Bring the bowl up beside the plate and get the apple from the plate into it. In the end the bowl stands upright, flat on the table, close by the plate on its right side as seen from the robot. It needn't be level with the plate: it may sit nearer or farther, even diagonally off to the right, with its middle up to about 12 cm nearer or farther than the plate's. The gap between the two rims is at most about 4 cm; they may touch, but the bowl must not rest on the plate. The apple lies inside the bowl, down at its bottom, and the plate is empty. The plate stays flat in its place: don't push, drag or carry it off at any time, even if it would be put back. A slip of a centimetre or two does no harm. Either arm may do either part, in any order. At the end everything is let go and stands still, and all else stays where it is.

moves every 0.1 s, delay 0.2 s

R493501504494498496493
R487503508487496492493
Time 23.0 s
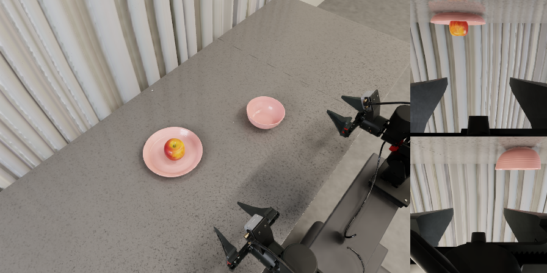C554 R601667404431508572428500431084 L512669315428505569431501428084

R478499512485495492489
R473498514485495492492
R469499517485495492489
R467499518485495492492
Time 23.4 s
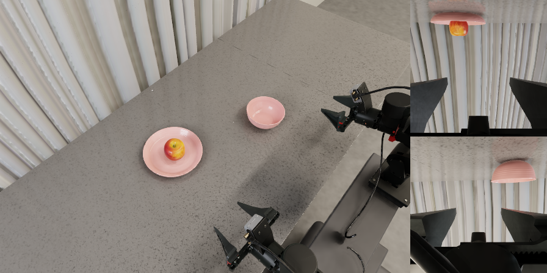C554 R593669408430534563432495427070 L512669315428505569431501428084

R478499512491497496495
R479501511490497495492
R473504515487496493493
R478502511490496495500
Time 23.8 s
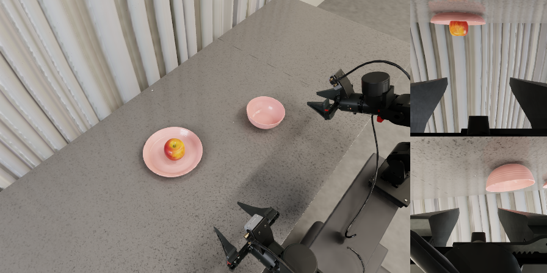C554 R585670413431547555434491425061 L512669315428505569431501428084

R480505509489497494492
R479506511487497492493
R482505509489497494500
R486508505489497494500
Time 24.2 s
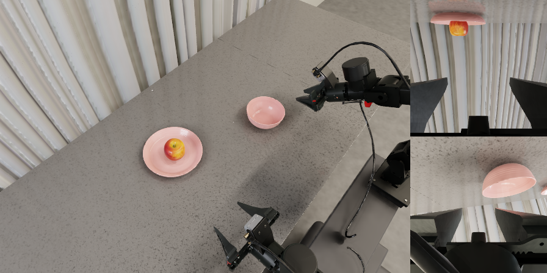C554 R576671419434561544436486424052 L512669315428505569431501428084

R488509505489497494500
R489509505490497494500
R492508503492498495500
R494507502493498496500
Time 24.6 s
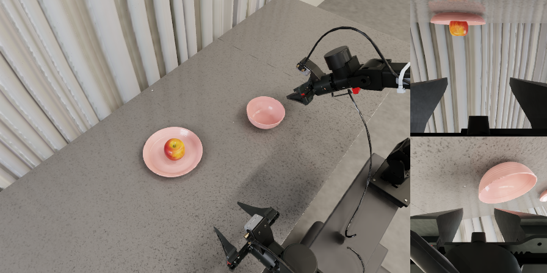C554 R570674421437571533438480424052 L512669315428505569431501428084

R495507501493498496500
R495507501493498496500
R495508501493498496500
R495507502493498496500
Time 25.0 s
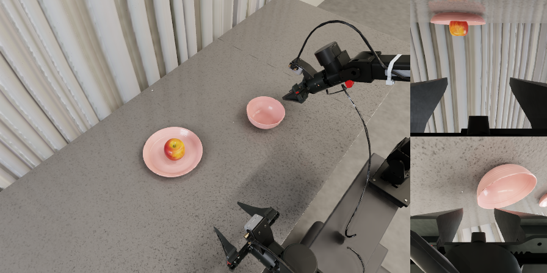C554 R568676421441576525438477425052 L512669315428505569431501428084

R497506501494498497500
R500503500497499498500
hold
hold
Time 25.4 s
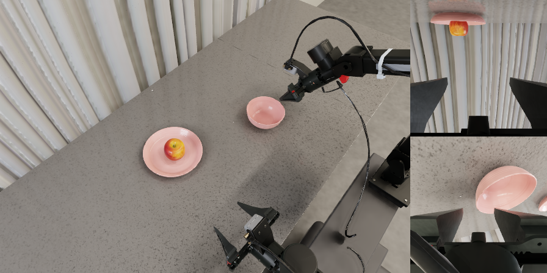C554 R567678422443580519439475425052 L512669315428505569431501428084

hold
hold
hold
hold
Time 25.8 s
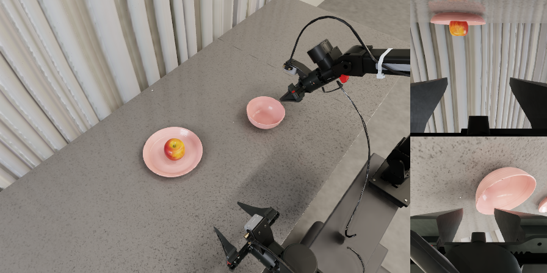C554 R567678422443580519439475425052 L512669315428505569431501428084

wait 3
R492510503
R485520505
R480526506
R480525508
R484522507
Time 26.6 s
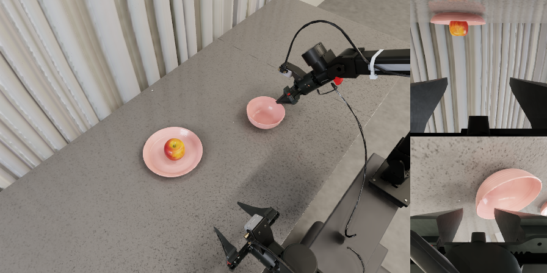C554 R563684423444581518440475424052 L512669315428505569431501428084

R487517506
R492508504501501501460
R496502502501501501460
R498499501501501500463
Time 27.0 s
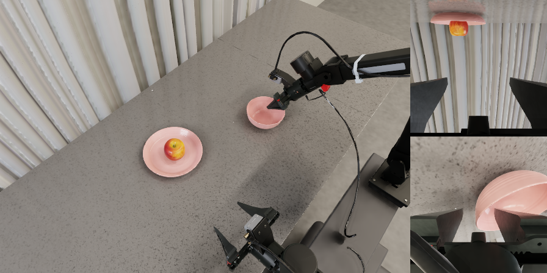C554 R558691424444581518440475424038 L512669315428505569431501428084

R499500501501501500482
R499500501500501500494
R500500501500501500494
R500500500500501500494
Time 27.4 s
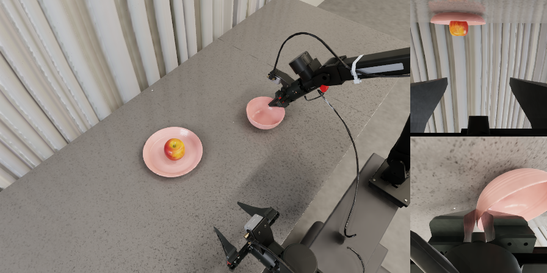C554 R558691425443580518440475424008 L512669315428505569431501428084

R497490499
R495479498
R490472496
R487472494
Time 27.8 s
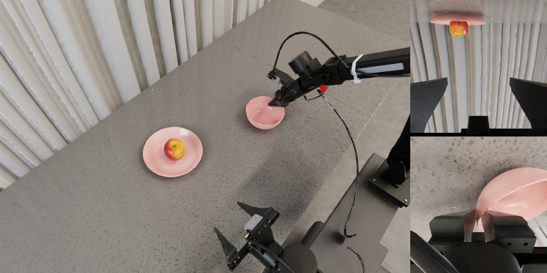C554 R556687425444581519439475425008 L512669315428505569431501428084

R492484494
R498494496
R501499499
R500498499
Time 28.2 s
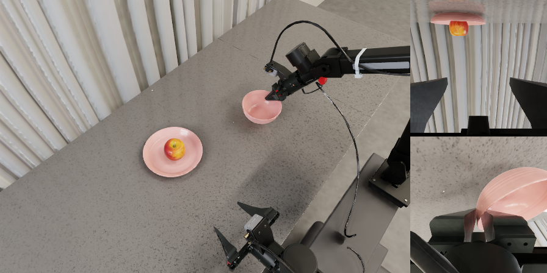C554 R553682423444581519439475425008 L512669315428505569431501428084

R500497499
R500497499
R499498500
R499498500
hold
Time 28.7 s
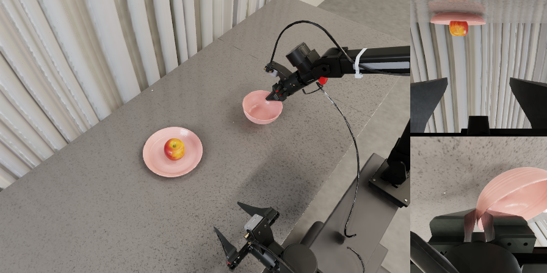C554 R554682423444581519439475425008 L512669315428505569431501428084

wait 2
R485499495500497500494
R471499490500495500494
R474502491500496500494
R476505491500498499494
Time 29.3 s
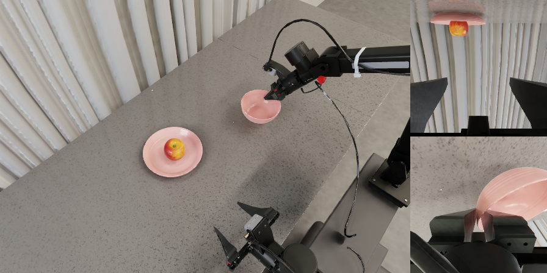C554 R548680422442580517442475423008 L512669315428505569431501428084

R472504492500498498494
R465503489500497499494
R479505493
R479506494500499498494
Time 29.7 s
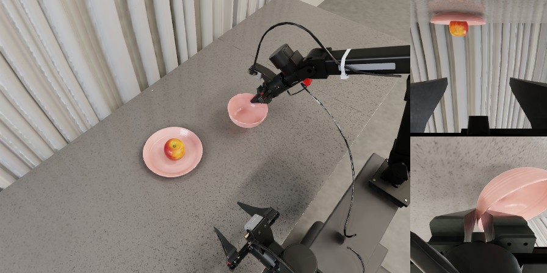C554 R536680417441580514446475420008 L512669315428505569431501428084

R472505493500498498494
R467505489500497499494
R481506492
R487512496500499498494
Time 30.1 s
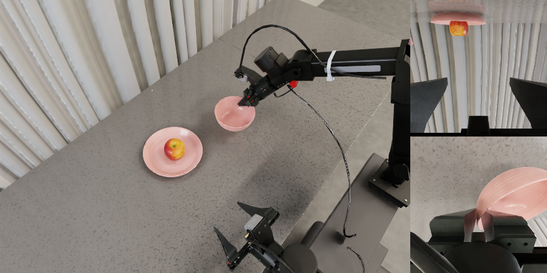C554 R525680414441580512449474418008 L512669315428505569431501428084

R487516498500498498494
R486519496
R487516497501498499494
R491509499
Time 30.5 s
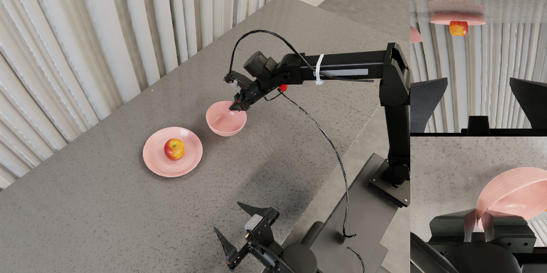C554 R521684412442581510450475417008 L512669315428505569431501428084

R495509501
R497511502
R498513502
R500515501
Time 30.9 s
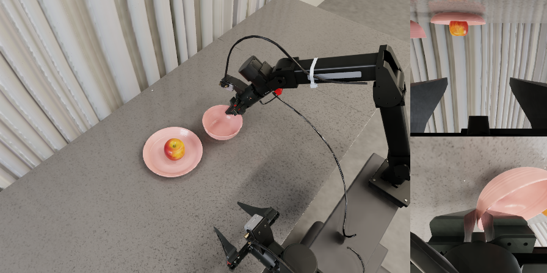C554 R518686411441580510452475416008 L512669315428505569431501428084

R500515501
R499514501
R499512501
R500509501
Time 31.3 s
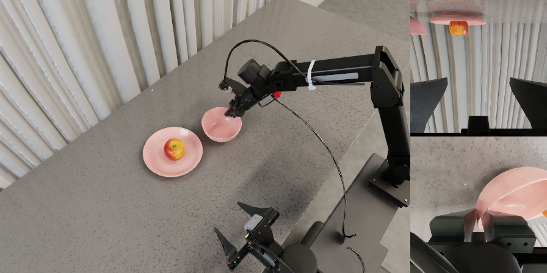C554 R518689411441580510452475416007 L512669315428505569431501428084

R501508501
R501507502
R501507502
R501506501
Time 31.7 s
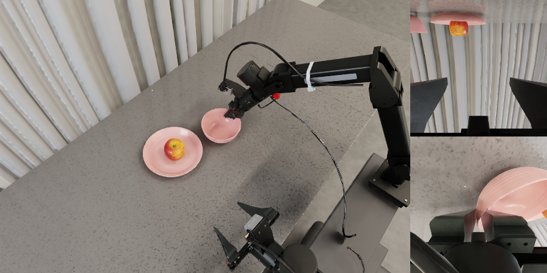C554 R517690411441580510452475416007 L512669315428505569431501428084

R501505501
R501503501
R501503500
R501503500
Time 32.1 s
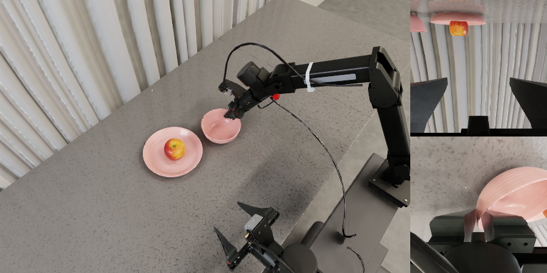C554 R517691411441580510451475416007 L512669315428505569431501428084

R501503500
R501502500
R501502500
R501502500
R501502500
R501502500
R501502500
R501502500
R501502500
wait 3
R501501500500500500529 L494502512494501495500
R501501500500500500529 L488503524489503490500
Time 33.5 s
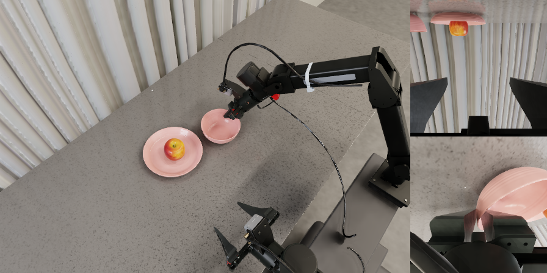C554 R517691411441580510451475416011 L512670316428508569431501428084

R500498499499499501521 L483498531490503492500
R496491500500499503500 L482495533492502495500
R496491500500499503500 L481497533493502495500
R500485500 L481497533493501494500
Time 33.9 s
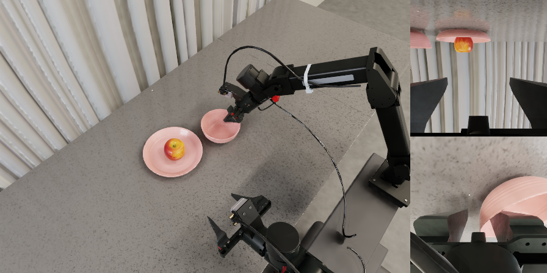C554 R519694411444582510450476417035 L507672325433526569428500431084

R505479499 L481498534492502494500
R509478499 L482500534492502494500
R508488498 L488503521494501496500
R514488497 L489504521494501495500
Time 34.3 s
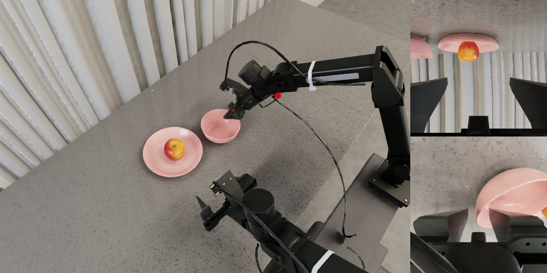C554 R519687411441580511451475416035 L500672338438540568426499433084

R521482497 L485504527492501493500
R524473498 L482504533491502492500
R516482499 L489505521493501494500
R521489499 L491508519492501494500
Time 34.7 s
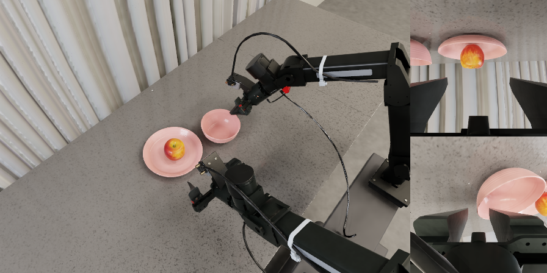C554 R525679411441580511451475416035 L495673348443550565425499434084

R530490500 L488510524491502492500
R534485502 L485511527490502492500
R531486503 L489514521490503491500
R526492501 L493516514490503492500
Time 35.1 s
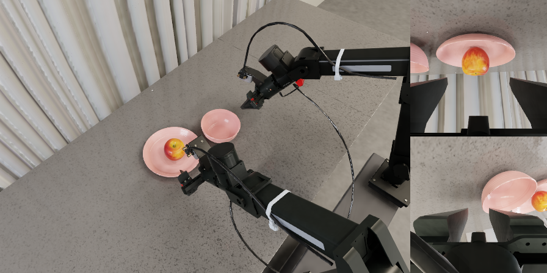C554 R536673412441580511451475416035 L489676358449563559423498436084

R522495501 L495515510492503493500
R518496500 L496512508493502494500
R511498499 L498508506495502496500
R509498499 L499505502497501498500
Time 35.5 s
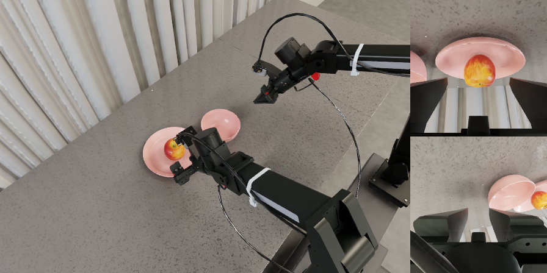C554 R543671412441580511451475416035 L487679362456572554422499438084

R509498499 L500504501
R510497500 L500503501
R509497499 L500502501
R509498499 L500502501
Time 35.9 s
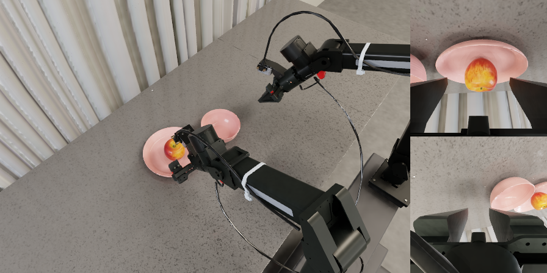C554 R546670413441580511451475416035 L487680363458573553421499438084

R509498499 L500502501
R508498499
R505499499
R502500498
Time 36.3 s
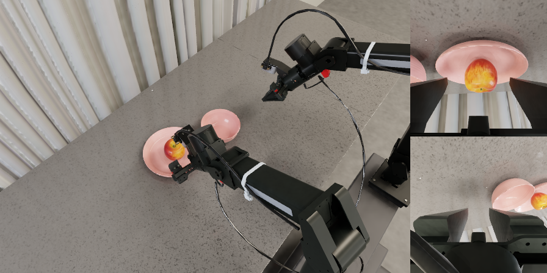C554 R549669413441580511451475416035 L487681363458574553421499439084

R501501498
R501500498
R501500498
hold
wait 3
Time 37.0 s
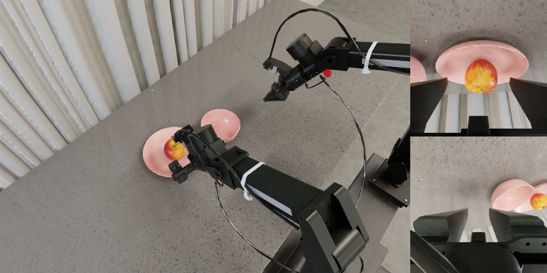C554 R549669413441580510451475416035 L487681363458574553421499439084

L491508510496500497500
L483515519492500493500
L487516514492500494500
L488517512491500493500
L484518518490500492500
L487517513492499494500
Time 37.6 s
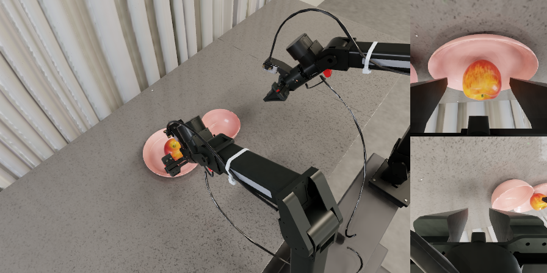C554 R549669413441580510451475416035 L481685370464581546421499439084

L492517507493499494500
L489513510494499496500
L491512508496499497500
L497511501497499498500
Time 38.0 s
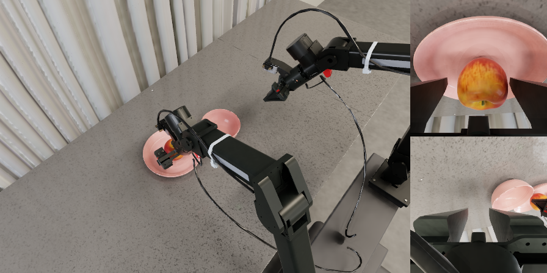C554 R549669413441580510451475416035 L476690377469586540421499439084

L499505498499499499460
L499502498499499500460
L499502498499499500460
L499502498499499500460
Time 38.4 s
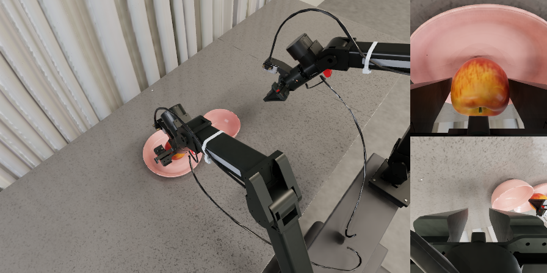C554 R549669413441580510451475416035 L476692378470588538421499439065

L499502499500500500460
L499502499500500499460
L501484500
L502466501
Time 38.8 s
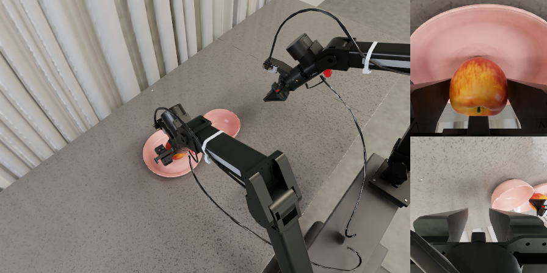C554 R549669413441580510451475416035 L476692378470588538421499439065

L510454505
L517453508
L514471505
L508490501
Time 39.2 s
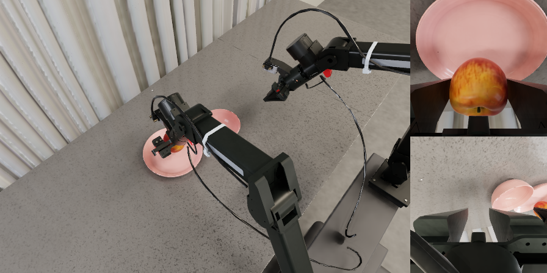C554 R549669413441580510451475416035 L477678379470588538421500438065

L503501497
L500500498
hold
hold
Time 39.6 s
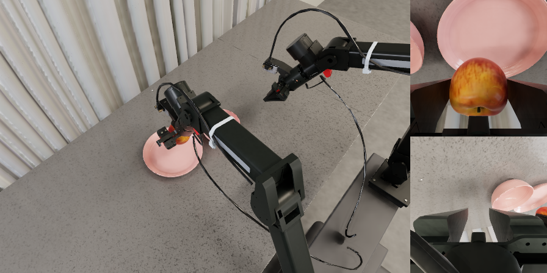C554 R549669413441580510451475416035 L479675380471588538421500439065

hold
L513498508499504500490
L525495516498508500490
L521495514499507500490
L524498516499508499490
L527499517498508499490
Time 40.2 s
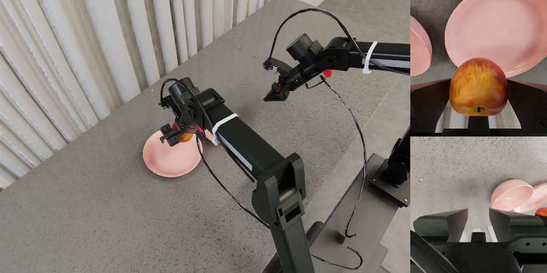C554 R549669413441580510451475416035 L486674384473588538417499444065

L529499519498508499490
L533500521498508499490
L533501521498508499490
L532501519498508499490
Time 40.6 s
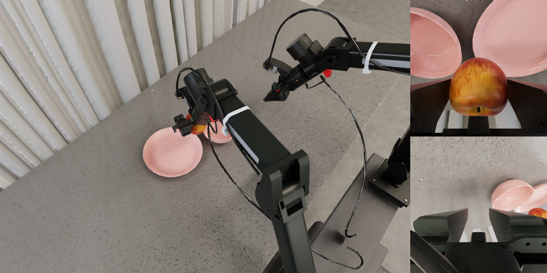C554 R549669413441580510451475416035 L495673391477589539412499452065

L530508518498508499490
L529515518498508499490
L525517516499508499490
L515519511500506499490
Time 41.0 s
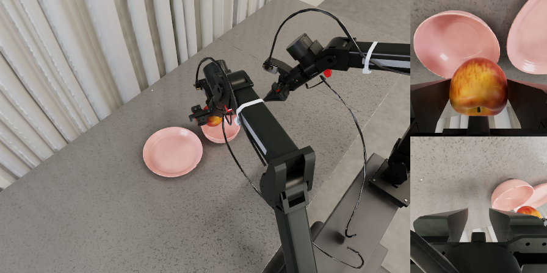C554 R549669413441580510451475416035 L507676398482591538408498461065

L506521507501503500490
L501521504
L501515505502502500490
L501505505
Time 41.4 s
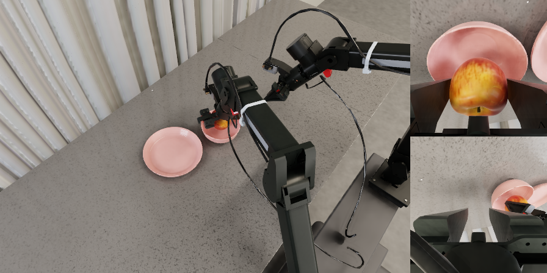C554 R549669413441580510451475416035 L512685399486592537406499466065

L501503504
L501503503
L501504502
L500504502
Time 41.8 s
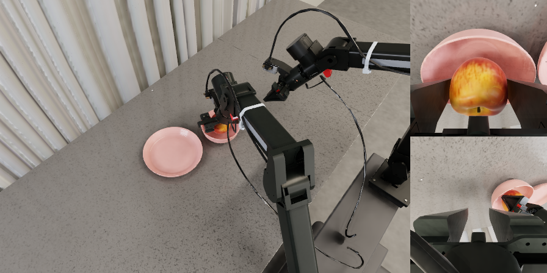C554 R549669413441580510451475416035 L512689400486592538406499466065

L500503503
L501504503
L501503503
L501501503
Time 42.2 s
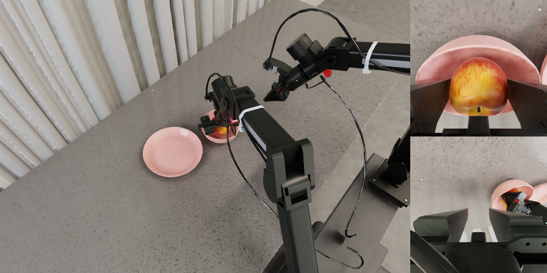C554 R549669413441580510451475416035 L512692400486591538406499466065

L501500502
hold
hold
hold
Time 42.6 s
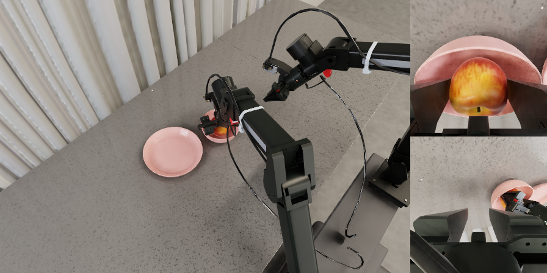C554 R549669413441580510451475416035 L512692400486591539406499467065

hold
hold
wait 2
L500500500500500501514
L500501500500500501511
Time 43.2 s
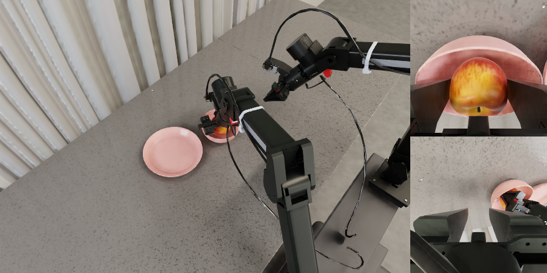C554 R549669413441580510451475416035 L512692400486591539406500467065

L500500499499500500509
L499499500
hold
L500502499
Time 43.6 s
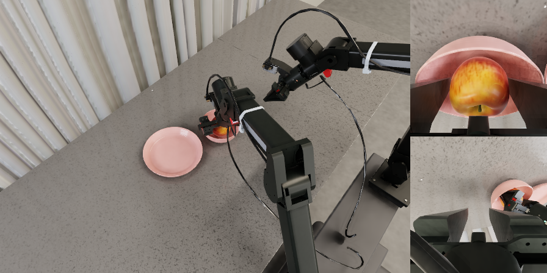C554 R549669413441580510451475416035 L512691401486591540405500467074

L500491499
L499480499
L499466499502499501500
L499459497504499502500
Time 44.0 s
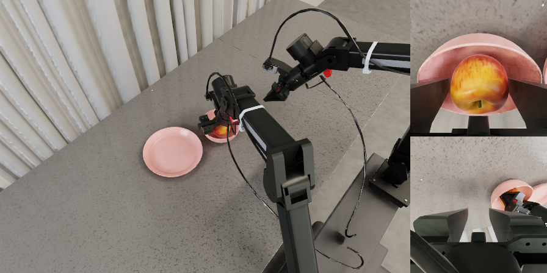C554 R549669413441580510451475416035 L512688401486591539405500467074

L500452495506499502500
L500447495508499503500
L500453494507499502500
L500459493507499502500
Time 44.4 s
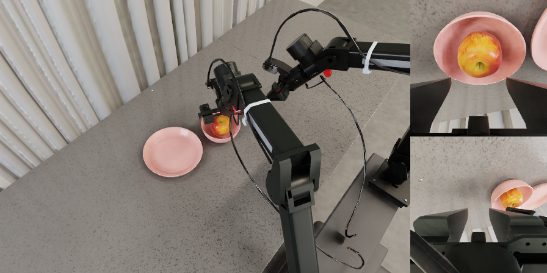C554 R549669413441580510451475416035 L513672400484588545405499467074

L500476495504499501500
L500488497
L499498499
hold
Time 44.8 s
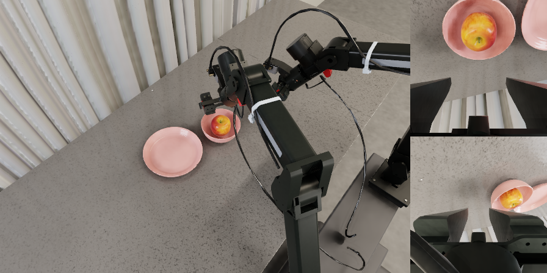C554 R549669413441580510451475416035 L513662399482584550406499467074

hold
hold
hold
hold
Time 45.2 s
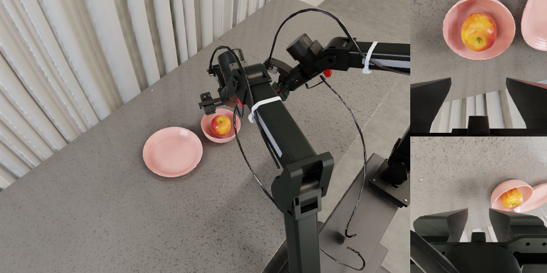C554 R549669413441580510451475416035 L513662399482585550406499467074

hold
hold
hold
hold
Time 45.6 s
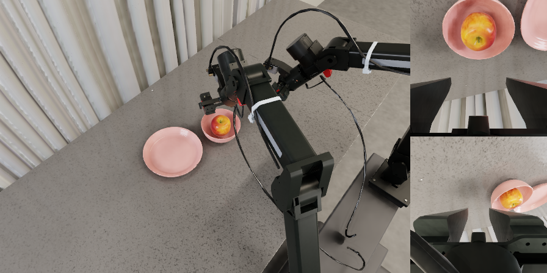C554 R549669413441580510451475416035 L512661399482584550406499466074

hold
hold
hold
hold
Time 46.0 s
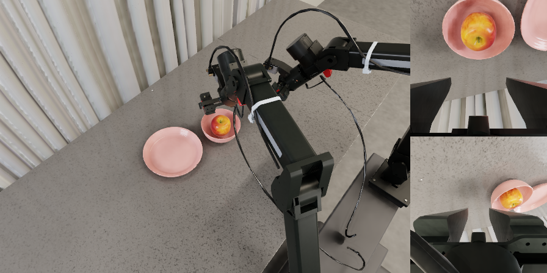C554 R549669413441580510451475416035 L512661399482584550406499466074

hold
hold
hold
hold
